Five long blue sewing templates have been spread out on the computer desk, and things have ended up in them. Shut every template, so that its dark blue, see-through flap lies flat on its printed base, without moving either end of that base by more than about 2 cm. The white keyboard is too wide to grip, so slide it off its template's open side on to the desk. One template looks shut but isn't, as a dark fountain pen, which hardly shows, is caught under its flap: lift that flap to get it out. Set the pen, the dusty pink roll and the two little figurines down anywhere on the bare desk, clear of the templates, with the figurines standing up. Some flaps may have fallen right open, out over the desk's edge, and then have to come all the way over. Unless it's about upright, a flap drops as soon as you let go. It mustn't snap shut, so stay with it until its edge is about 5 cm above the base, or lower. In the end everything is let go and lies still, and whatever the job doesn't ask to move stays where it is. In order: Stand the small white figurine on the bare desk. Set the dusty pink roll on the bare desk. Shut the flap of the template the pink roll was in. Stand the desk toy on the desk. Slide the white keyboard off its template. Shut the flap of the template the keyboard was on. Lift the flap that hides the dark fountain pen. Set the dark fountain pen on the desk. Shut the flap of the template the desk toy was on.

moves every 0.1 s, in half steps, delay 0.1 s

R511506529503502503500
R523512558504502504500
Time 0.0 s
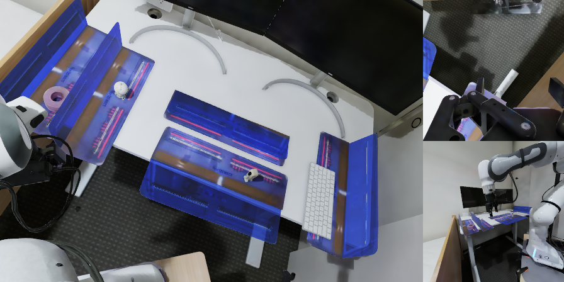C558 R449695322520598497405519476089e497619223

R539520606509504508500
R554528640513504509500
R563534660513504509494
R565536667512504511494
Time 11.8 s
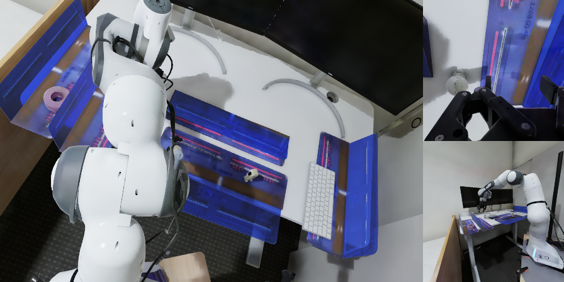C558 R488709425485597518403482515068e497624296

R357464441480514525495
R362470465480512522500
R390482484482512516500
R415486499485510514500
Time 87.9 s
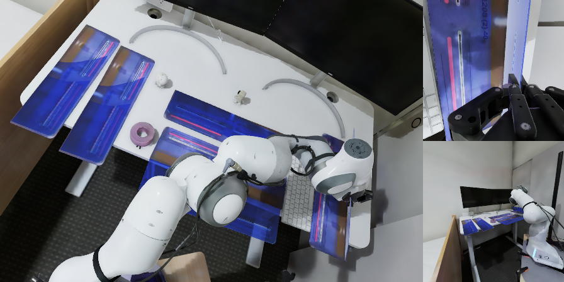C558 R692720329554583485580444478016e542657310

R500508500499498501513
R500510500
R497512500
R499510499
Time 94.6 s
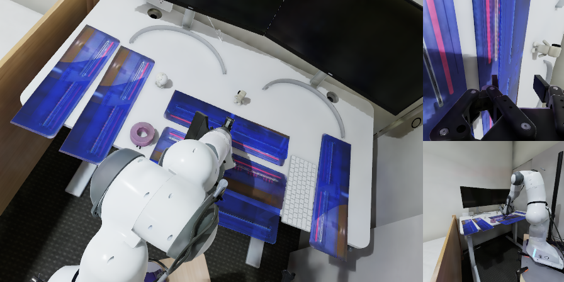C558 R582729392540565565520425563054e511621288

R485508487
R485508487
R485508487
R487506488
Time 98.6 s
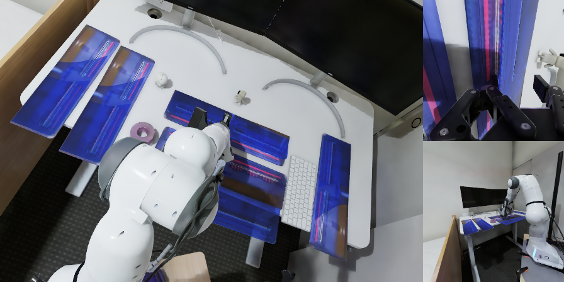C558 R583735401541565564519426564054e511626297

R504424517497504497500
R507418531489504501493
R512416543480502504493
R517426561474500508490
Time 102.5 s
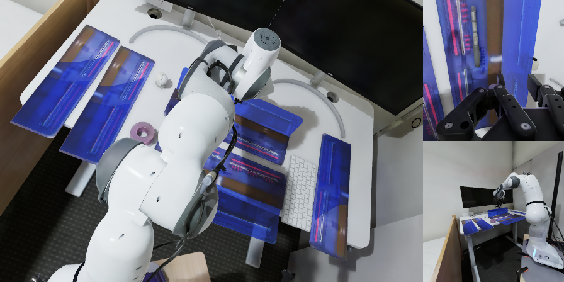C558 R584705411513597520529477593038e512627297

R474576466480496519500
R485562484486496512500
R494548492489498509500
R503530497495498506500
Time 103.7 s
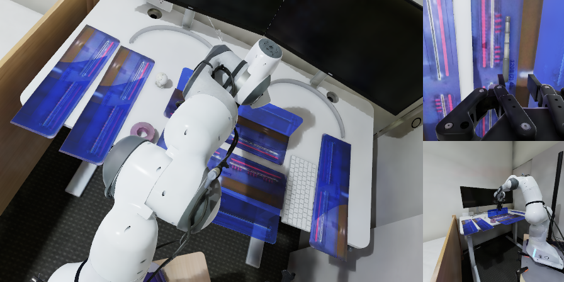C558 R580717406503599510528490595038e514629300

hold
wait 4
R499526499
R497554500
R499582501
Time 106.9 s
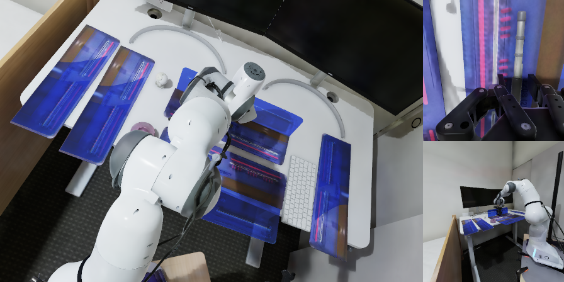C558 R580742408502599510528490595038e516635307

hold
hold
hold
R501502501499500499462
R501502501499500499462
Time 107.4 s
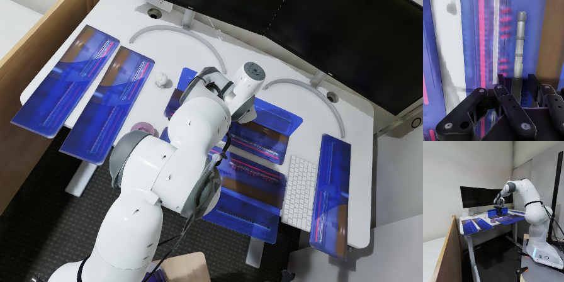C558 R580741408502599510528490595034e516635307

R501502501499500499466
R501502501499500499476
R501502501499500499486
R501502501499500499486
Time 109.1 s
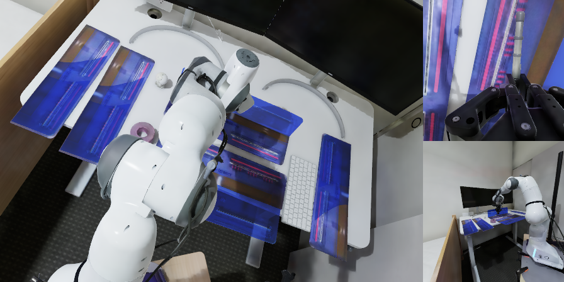C558 R566729409502599510497490599014e511629301

R392498500493430502490
R397496501493430502490
R398492502493430502490
R398490502494428500490
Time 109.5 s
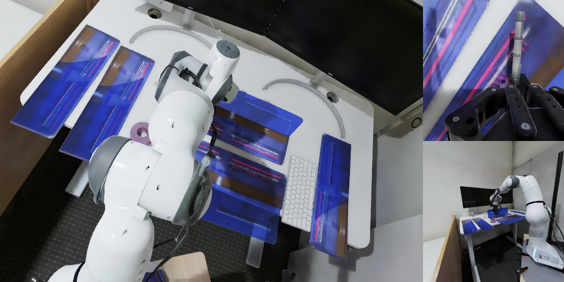C558 R550731412499600508462492592014e508628300

R400488504494428500490
R400488504494428500490
R401488505493428499490
R403488506493428499490
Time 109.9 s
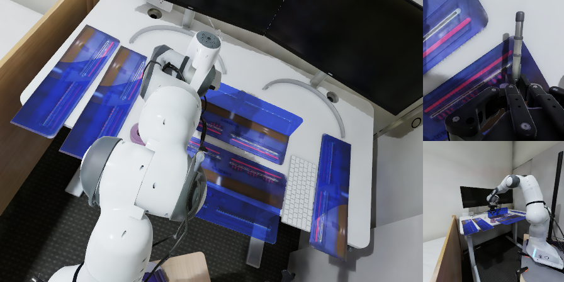C558 R537731415498600506435494576014e506628301

R404488511493430499490
R404488513494430500490
R417510514494436500490
R428534514494442500490
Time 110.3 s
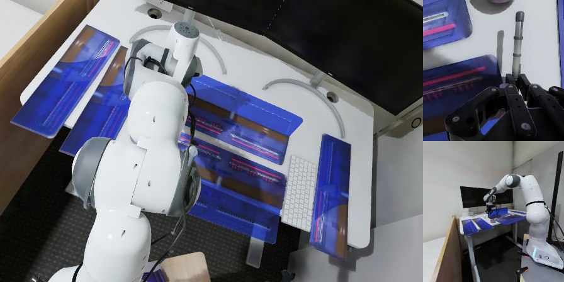C558 R519730417497600504411496545014e503628302

R458554511494462500490
R482562508494478500490
R501554511497490500490
R506542514
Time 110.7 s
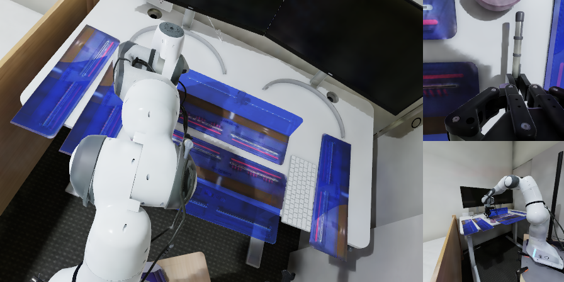C558 R513738416497600500405497531014e502630304

R505522515
R505508515
R506498514
R506496514
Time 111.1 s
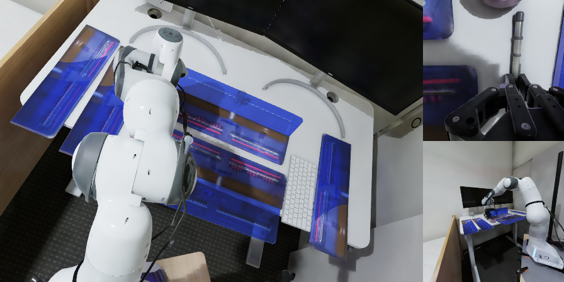C558 R513742416497600499405497530014e502632306

R505496512
R505496512
R505498510
R505500507
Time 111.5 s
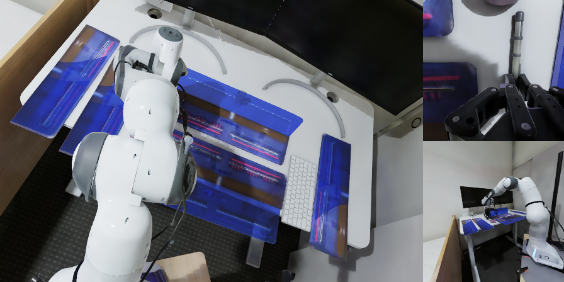C558 R513741417497600500405497530014e503632307

R504502504
hold
hold
hold
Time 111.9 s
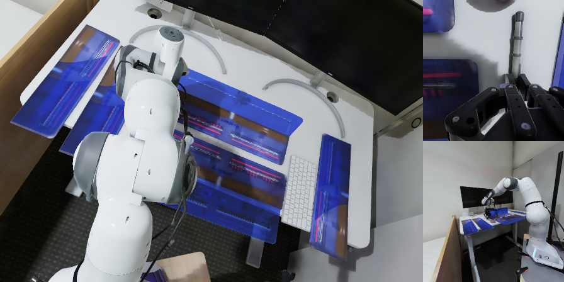C558 R514742418497600500404497529014e503632307

hold
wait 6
R497500500500500500514
R497500500500500500514
R497500500500500500514
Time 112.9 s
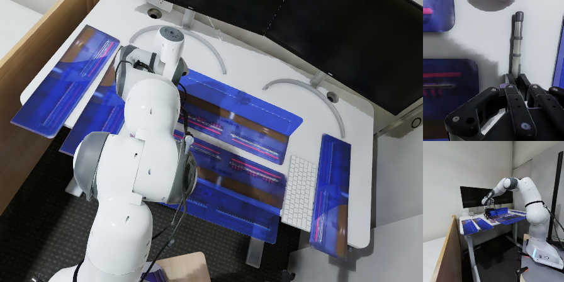C558 R514742418497600500404497529021e503632307

R497500500500500500506
R499500499
hold
hold
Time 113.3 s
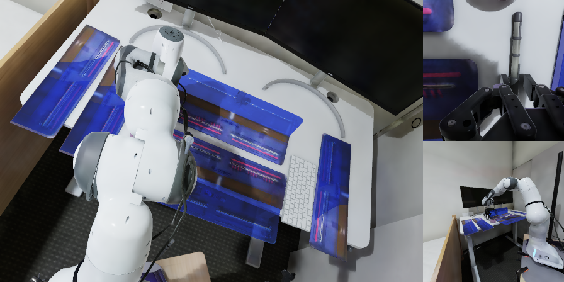C558 R514742418497600500404497529028e503632307

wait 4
R500470500
R501442499
R510402492501510501500
R520374481503520503500
R538362467505540507506
R550362456506556508506
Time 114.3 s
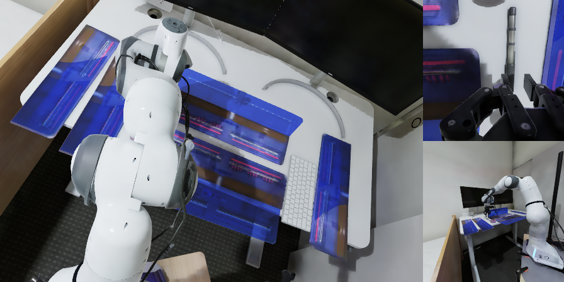C558 R516730420497600504406496533028e503629303

R560376452508566510508
R565390449508570512500
R573416452508570512507
R580434459509572514500
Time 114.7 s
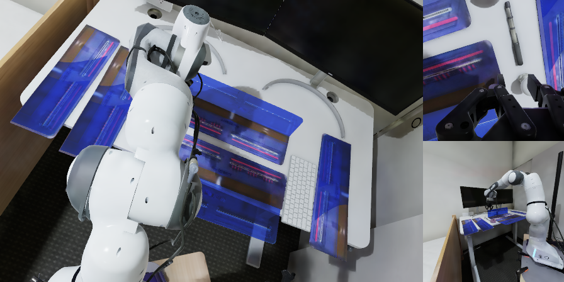C558 R528709417496599514422488562038e504623294

R595458472509572514507
R605474485511572512500
R616490500513572512507
R622498508513572512500
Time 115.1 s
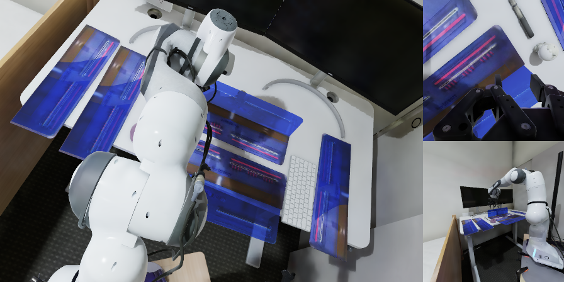C558 R544702415498598521448481584045e506621290

R624504515513572512508
R629506522513572512500
R630506529515572511507
R632504533516570512500
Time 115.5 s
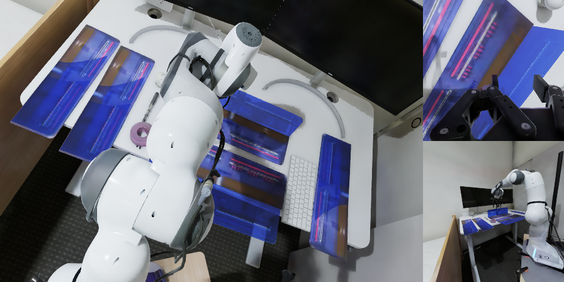C558 R563702416502596528481473594054e509623291

R628504535515568511506
R622504535515564511500
R601502532512554508500
R581502530509544508500
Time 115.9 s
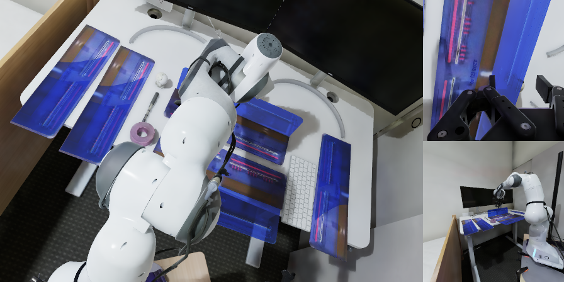C558 R582703418508594534511466593060e513626295

R558502525507534507500
R544500523506526505500
R529500518504518504500
R518500513504512504500
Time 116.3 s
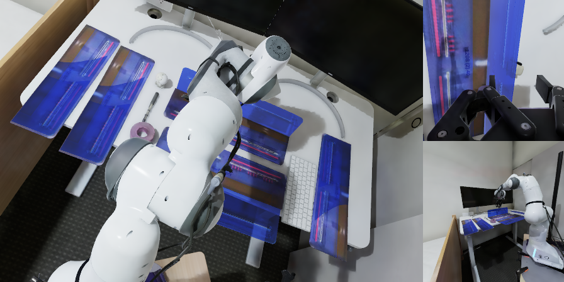C558 R589703420511593535523464590060e515628298

R511500512502510504500
R508500510502508504500
R506502508502506504500
R506502505502506504500
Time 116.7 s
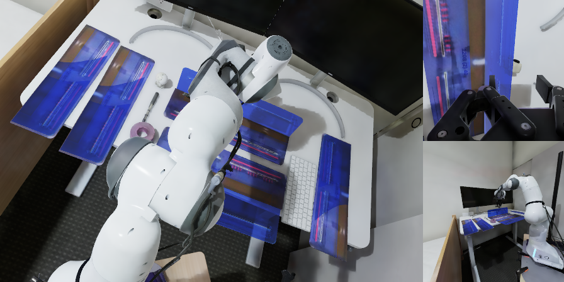C558 R589702421511593535525463589060e516629299

R504504504
R504502501
hold
hold
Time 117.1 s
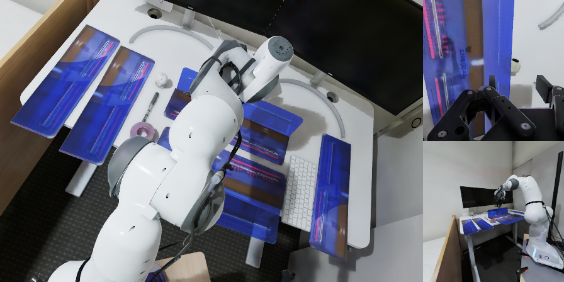C558 R590703422511593536528462589060e516630300

hold
hold
hold
R497500497
R497500497
R497500497
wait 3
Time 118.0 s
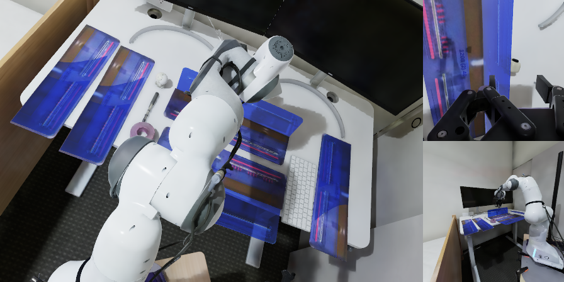C558 R590703422511593536528463589060e516630300

hold
R500524503
R502548507
R503572511
R505588515
R500578494504498496490
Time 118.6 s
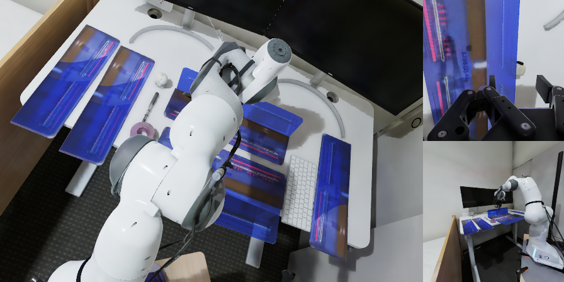C558 R590710422509594534529465589060e517631302

R493564472505496494490
R480544444507496495478
R471530422508494494485
R463526416510494495491
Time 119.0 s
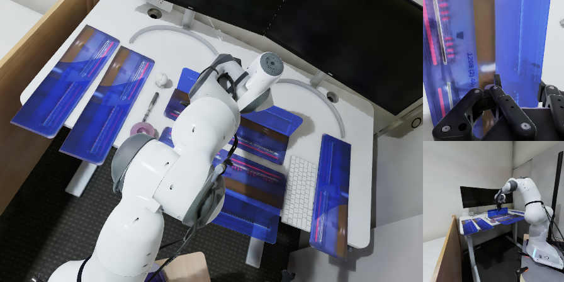C558 R591720419511593534530464589037e517631302

R459532411510494495500
R459538423508494497510
R463544434507494495507
R469544445505494494508
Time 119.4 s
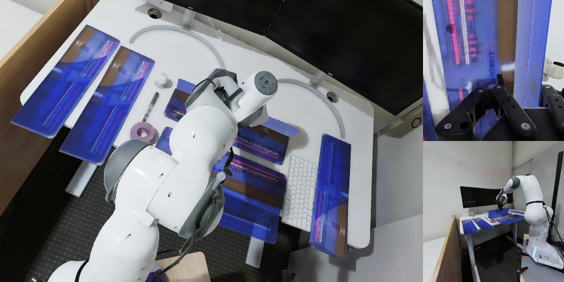C558 R588725409511593536530462588045e515627296

R472544453505494494500
R477540460504494496505
R480538463504494496500
R483532463505494494500
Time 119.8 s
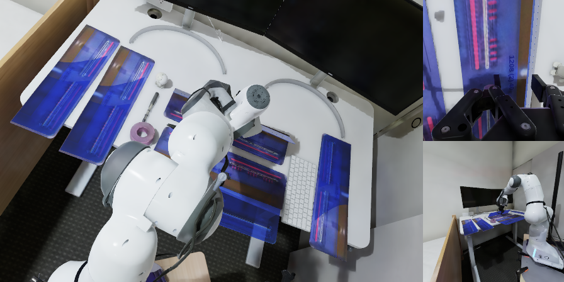C558 R585733404510593536529463588050e514626295

R484526461505496494500
R481514456505496494500
R480502450505496494500
R479492449505494494500
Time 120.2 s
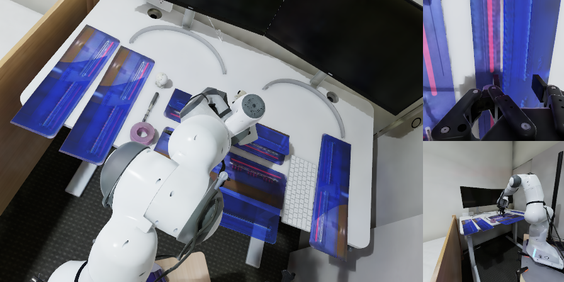C558 R584737400511593536530462588050e514625294

R478488450505494494500
R481488461505494494500
R484490472505494494500
R488492481505494494500
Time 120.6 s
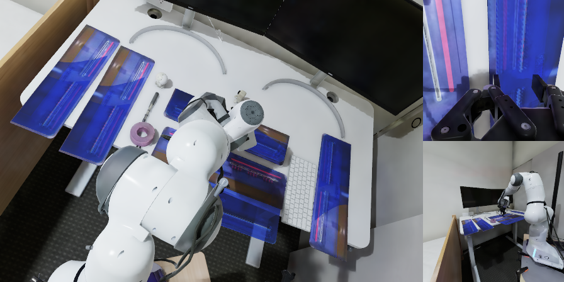C558 R582736395510593537529462588050e513623291

R491494486505496494500
R492496488503496494500
R494496489503496494500
R494496489503496494500
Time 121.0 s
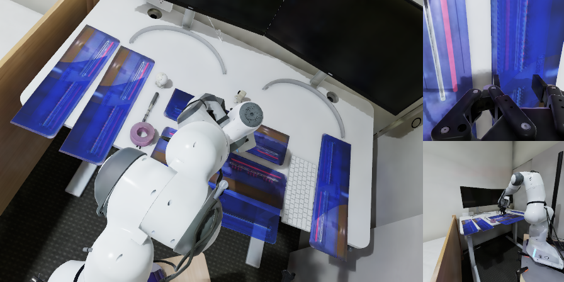C558 R582736394511592537529461588050e512622289

R497494492
R498496493
hold
hold
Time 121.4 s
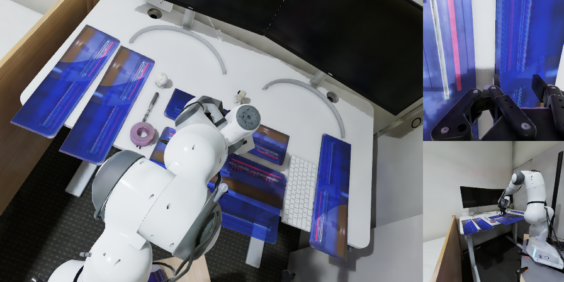C558 R581735393512591539527460588050e512621288

hold
R503502503
R503502503
R503502503
R503502503
R503502503
R503502503
R503502503
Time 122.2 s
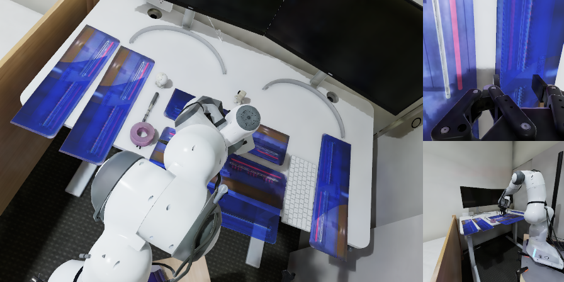C558 R581735393512591539526460588050e512621287

R501472499
R501442496501500501500
R488430454511498502507
R473428408519496506507
R455450359526492507511
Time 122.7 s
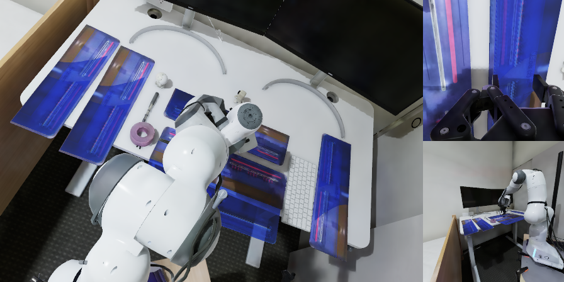C558 R582729391513590542525456586057e510619281

R442470329532490507505
R433484318534488504510
R430492315534486504505
R430492318537486504512
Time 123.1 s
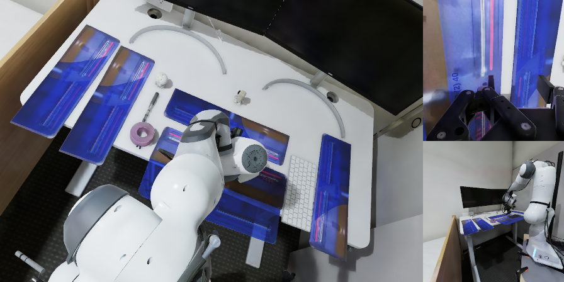C558 R577726368508583555523444580068e504614263

R429490325538486505507
R421488334540484506511
R414484342544484508505
R414482347547484507510
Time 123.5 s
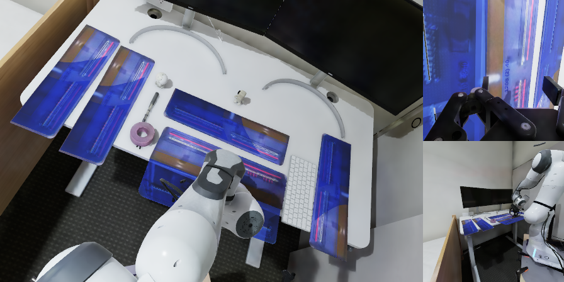C558 R573728344505576565519436574078e498614243

R416480351550484507506
R424504378544484505507
R431526406540488504500
R447550452528490501500e506512473
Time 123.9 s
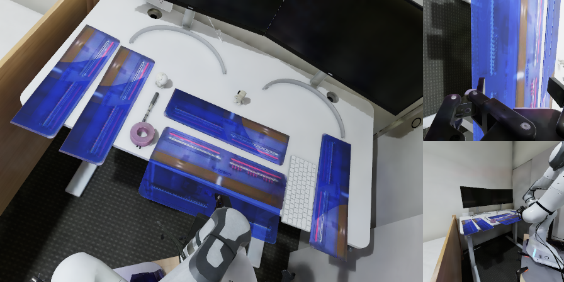C558 R565731318500562579517423561089e487619222

R464568483519492503500
R484566518510494504500
R501564538504494504500
R513548555500494503500
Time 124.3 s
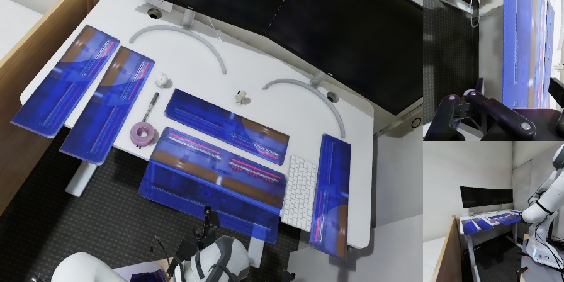C558 R559739317498555584516418555089e491620221

R526532561
R531512558
R531496552
R526486543
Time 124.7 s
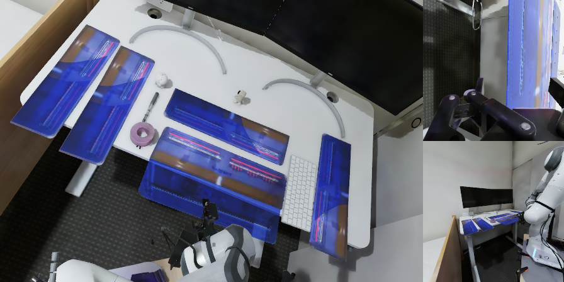C558 R561743324496557582515419557089e502617229

R520478537
R513482528506502503500
R507486522504504504500
R502490518506504505500
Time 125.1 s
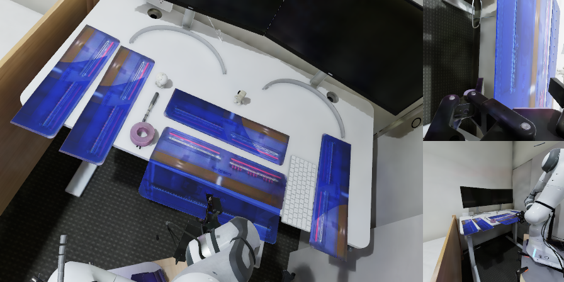C558 R563741326496557582514419557089e504616232

R501492517504502504500
R502492515504502504500
R502492515504502504500
R501494514504502504500
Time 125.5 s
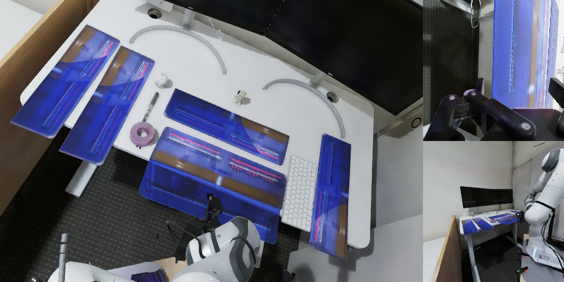C558 R563741327496556582515419556089e504616232

R502496510
R502500504
hold
hold
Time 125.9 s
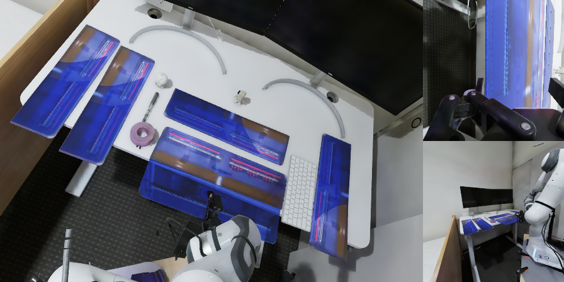C558 R563740329496555583516418555089e504616232

hold
hold
hold
hold
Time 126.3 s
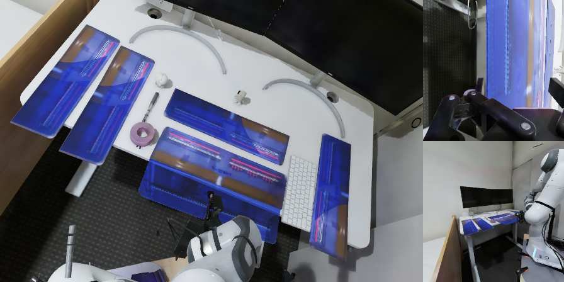C558 R564740329496555583516418555089e504616233

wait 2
R499474501497500500500
R500448503496500502500
R502422507492500500500
R506404508489504498500
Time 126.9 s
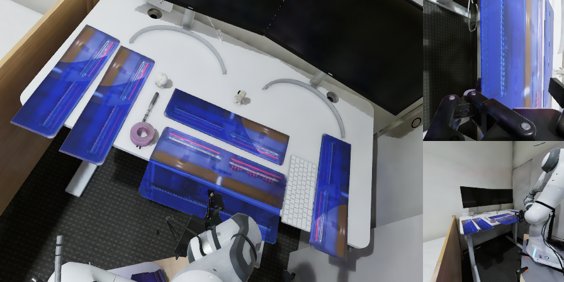C558 R563737330493557582518420557089e501616230

R512394519486508495500
R514392526483512492500
R517404537473514491500
R522420544463514493500
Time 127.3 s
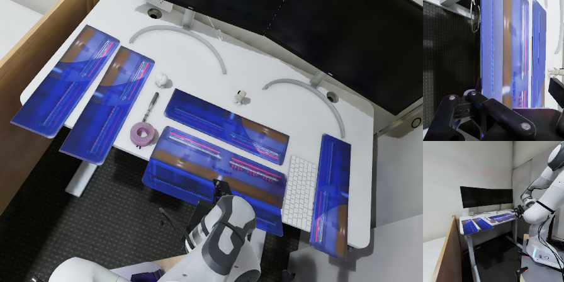C558 R564723335494563577519425563089e492617226

R527440554449514497500
R533458562436514499500
R536478562429512501477
R536494562425512505477
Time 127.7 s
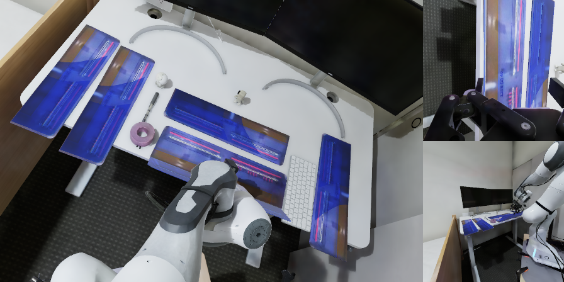C558 R565713343498581558522444580085e486616234

R538510559425510505460
R541520562425510505470
R542532567425508505468
R542540576427506504477
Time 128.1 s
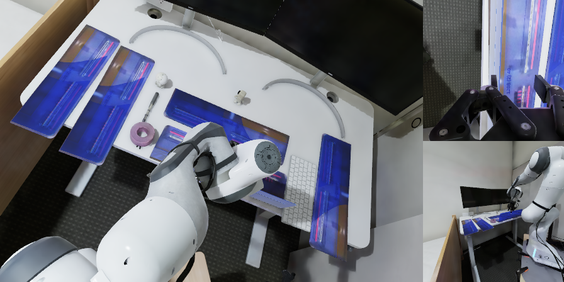C558 R567714351498597524526477594046e492613253

R540548572428504505487
R539552565429502504500
R534552552439502507512
R529548545449502508512
